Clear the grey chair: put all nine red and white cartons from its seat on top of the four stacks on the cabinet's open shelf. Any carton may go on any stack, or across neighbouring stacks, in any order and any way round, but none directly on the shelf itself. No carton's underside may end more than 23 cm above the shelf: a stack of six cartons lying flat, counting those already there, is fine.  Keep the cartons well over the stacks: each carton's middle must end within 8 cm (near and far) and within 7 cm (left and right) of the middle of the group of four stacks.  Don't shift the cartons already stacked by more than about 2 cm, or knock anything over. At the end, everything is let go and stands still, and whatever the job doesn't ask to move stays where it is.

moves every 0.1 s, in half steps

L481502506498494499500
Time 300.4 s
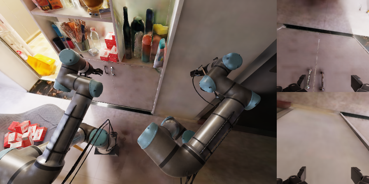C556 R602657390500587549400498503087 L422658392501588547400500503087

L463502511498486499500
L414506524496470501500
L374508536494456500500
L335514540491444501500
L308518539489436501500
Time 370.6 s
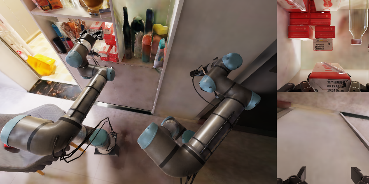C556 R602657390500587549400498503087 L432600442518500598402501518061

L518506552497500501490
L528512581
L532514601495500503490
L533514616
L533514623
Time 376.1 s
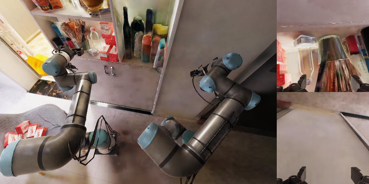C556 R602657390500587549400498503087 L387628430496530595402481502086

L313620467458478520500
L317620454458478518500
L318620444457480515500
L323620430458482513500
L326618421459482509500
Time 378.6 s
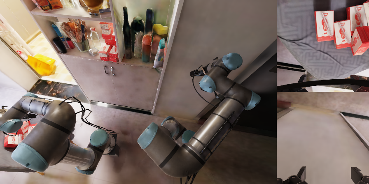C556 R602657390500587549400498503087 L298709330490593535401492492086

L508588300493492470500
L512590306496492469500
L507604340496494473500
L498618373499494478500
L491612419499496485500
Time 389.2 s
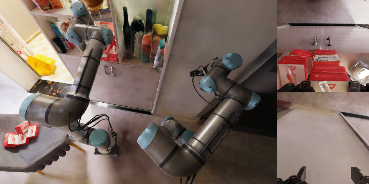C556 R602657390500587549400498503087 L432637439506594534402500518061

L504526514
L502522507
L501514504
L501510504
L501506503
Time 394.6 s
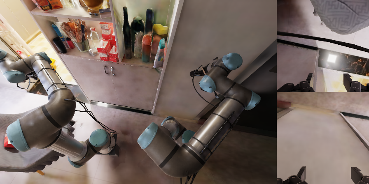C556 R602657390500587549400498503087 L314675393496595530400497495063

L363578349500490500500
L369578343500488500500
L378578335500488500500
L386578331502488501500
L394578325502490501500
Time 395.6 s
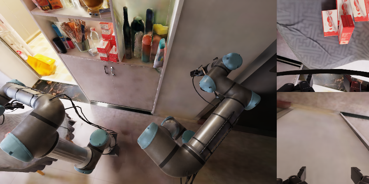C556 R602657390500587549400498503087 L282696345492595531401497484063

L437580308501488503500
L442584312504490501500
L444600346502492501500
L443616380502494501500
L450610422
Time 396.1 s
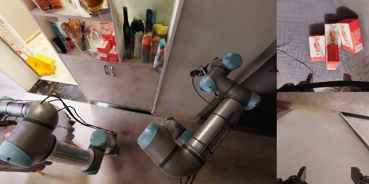C556 R602657390500587549400498503087 L273709319489594531402496479063

L460598455
L472570476
L483546488
L491526495
L494516498
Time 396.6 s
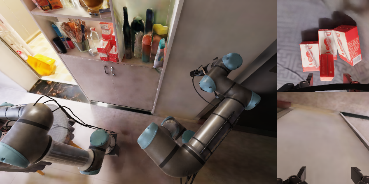C556 R602657390500587549400498503087 L268720313489594531403495478063

L498508499
L498506499
L501504498
L501504498
L501504498
L498504499
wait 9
L500516506
L498532512
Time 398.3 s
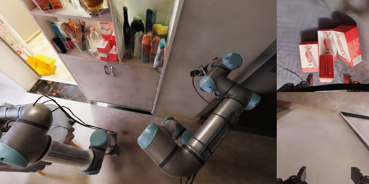C556 R602657390500587549400498503087 L267721313489594531403495478063

L494564523
L492594535
L489606539
L489608539
L492590531
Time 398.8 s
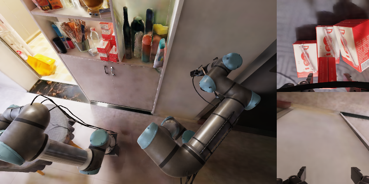C556 R602657390500587549400498503087 L265734318488594531403495478063

L494572525
L499548516
L501530511
L502518507501500498460
L501510503501500498460
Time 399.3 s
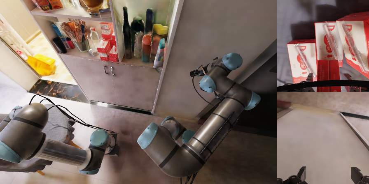C556 R602657390500587549400498503087 L265741320489594531403496478063

L501506503501500498460
L501504503
L502502501500500500460
L502502501500500500460
L502502501500500500461
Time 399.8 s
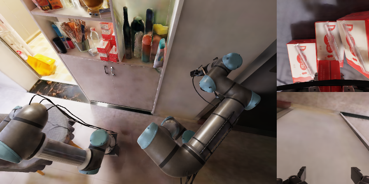C556 R602657390500587549400498503087 L265741320489594532403496478039

L502502501500500500461
L502490501
L502480501
L502450501
L500422500
L500380500
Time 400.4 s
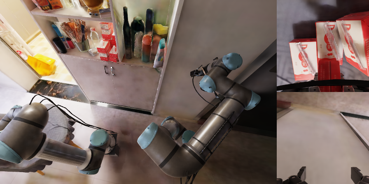C556 R602657390500587549400498503087 L265739320489594532403496478039

L500350500
L507334517
L515326537501502504490
L532338574502504507490
L546352608503506509490
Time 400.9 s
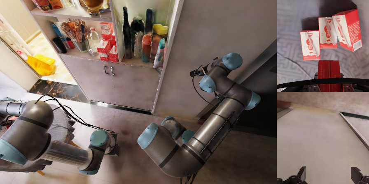C556 R602657390500587549400498503087 L266714324489594532402496478039

L559370638507508511490
L570382658506508513490
L581392668508510513490
L588398673508510513490
L597400671511510512490
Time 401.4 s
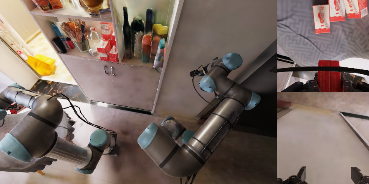C556 R602657390500587549400498503087 L275698345485592535402491482039

L604400668511510512490
L613402662513510511490
L620402658513510511490
L628402652515510511490
L634404648516512509490
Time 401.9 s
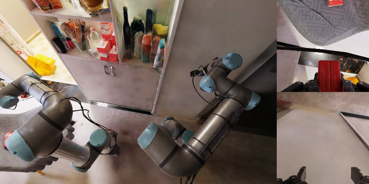C556 R602657390500587549400498503087 L293683372482589543402486487039

L643404640518512508490
L649406636518512508490
L658406627519512506490
L663406620521512507490
L669408611522512505490
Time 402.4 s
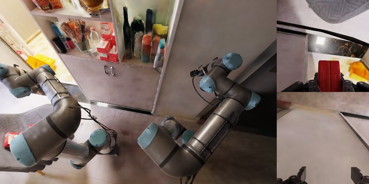C556 R602657390500587549400498503087 L313670391481584551402483491039

L674408604522514503490
L680408594525514502490
L685410585525514500490
L690410574526514498490
L694412565527516496490
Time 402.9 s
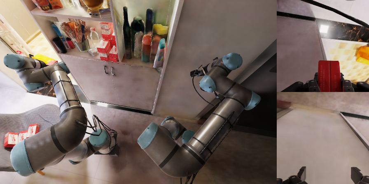C556 R602657390500587549400498503087 L339657406484577562402483496039

L697412553527516494490
L700414544528518492490
L702414532528518491490
L704416522529518489490
L706416508528520484490
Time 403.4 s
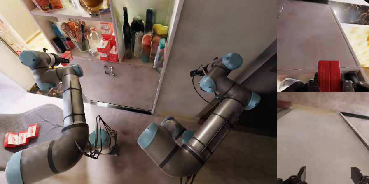C556 R602657390500587549400498503087 L372643414494567574401487503039

L706418497529520482490
L706420482528522480490
L707424472528522478490
L707436466525520481490
L709446462523518482490
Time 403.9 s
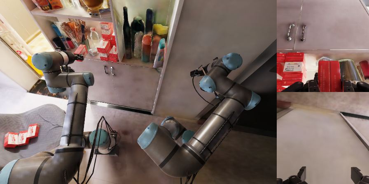C556 R602657390500587549400498503087 L403631412509555583401496513039

L711464463515514486490
L713480463511510491490
L696490481506506494490
L682498497
L640498511
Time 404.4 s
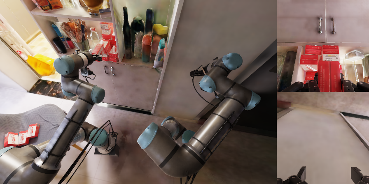C556 R602657390500587549400498503087 L434628409515550585402500518039

L606498518
L566498516
L539498511
L519498506
L508498503
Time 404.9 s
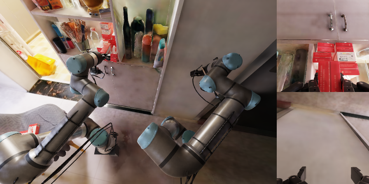C556 R602657390500587549400498503087 L444628411516550585402500518039

hold
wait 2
L504500512
L510504527
L518508559
L525514589
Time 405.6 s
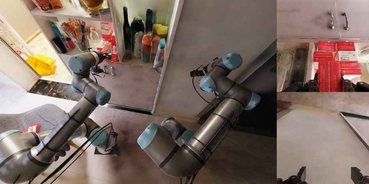C556 R602657390500587549400498503087 L446629414516550585402500518039

L530516613
L529516628
L525518626
L523520620
L515526589
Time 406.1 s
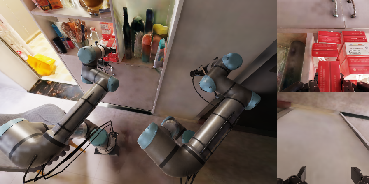C556 R602657390500587549400498503087 L450631430516550585402500518039

L509532560
L505528535
L503524518
L501520509
L499512504
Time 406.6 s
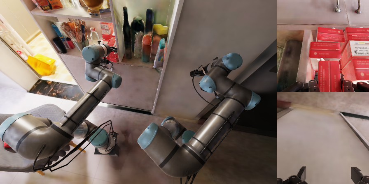C556 R602657390500587549400498503087 L451635438516550585402500518039

L499508502
L497506501
L498504499
hold
L498502499500498500514
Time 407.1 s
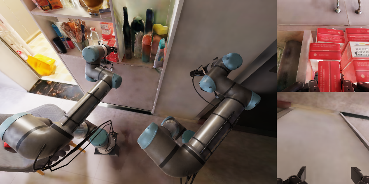C556 R602657390500587549400498503087 L451635438516550585402500518039

L498502499500498500512
L498502499500498500512
L500502500500500500512
L500502500500500500512
hold
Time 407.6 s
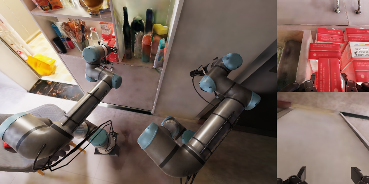C556 R602657390500587549400498503087 L451635438515550585402500517050

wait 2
L497498489
L497496478
L491486453
L487478430
L453474419
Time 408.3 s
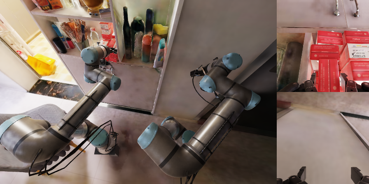C556 R602657390500587549400498503087 L450634433515550585402500518050

L422474413498498499500
L383488434491482491511
L355502456482466484511
L337518482473446472525
L329528500467432466525
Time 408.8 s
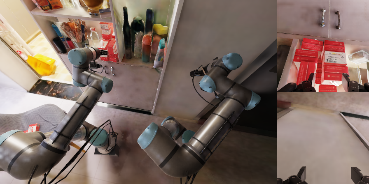C556 R602657390500587549400498503087 L433633425508554584400507505059

L324538509463420460529
L323548513461414458525
L319556511463410458516
L317562506466408457510
L312568501468404458500
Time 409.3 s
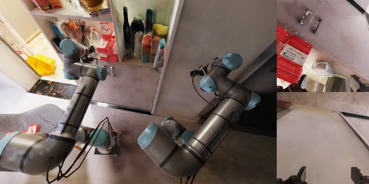C556 R602657390500587549400498503087 L407640427487570570412524460086

L310572494469404460500
L309578485471402461500
L308580476473400461500
L309586466476400465500
L308588457478398465500
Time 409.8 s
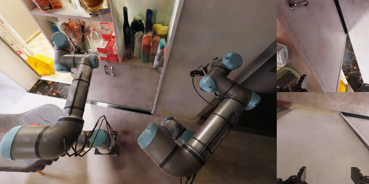C556 R602657390500587549400498503087 L378652424473583548449530419086

L309592447479398468500
L310594439480398470500
L313596427480398472500
L316598420481398475500
L321598411480398477500
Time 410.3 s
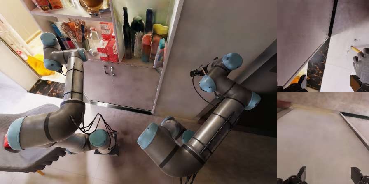C556 R602657390500587549400498503087 L350666415468592522502524403086

L324600403482398479500
L331602395484400480500
L334602390483400482500
L339604381482402484500
L346604375482402485500
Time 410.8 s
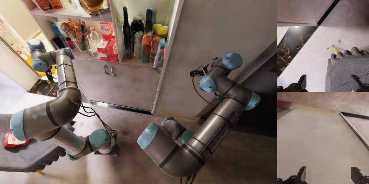C556 R602657390500587549400498503087 L327680402471596500549514414086

L352606368481404487500
L358606362480404489500
L364608358480406489500
L368608353480406491500
L375608349479408493500
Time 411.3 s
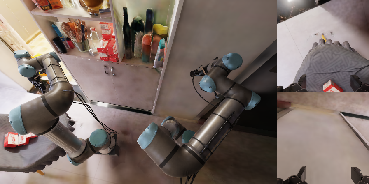C556 R602657390500587549400498503087 L305696382483596478585503447086

L379610344479410493500
L387610340478412495500
L392612337478414495500
L396614337476416496500
L400616338476418496500
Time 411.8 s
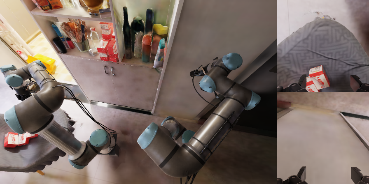C556 R602657390500587549400498503087 L286714357502593463600496495086

L412626353480432496500
L422636367484444497500
L443622399490462499500
L459604427494478498500
L473572453496488499500
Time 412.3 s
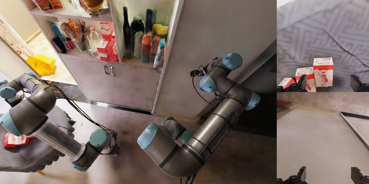C556 R602657390500587549400498503087 L275732339514590458597496522086

L486546472498494499500
L492526485
L497514491
L499508496
L499504496
